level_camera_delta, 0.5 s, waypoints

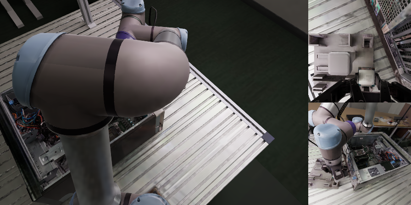R -65 755 618, -1 100 0, -96 0 -26, 42. Camera 824, 1 87 49, 100 -1 0

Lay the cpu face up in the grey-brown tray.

R499543499499499500488
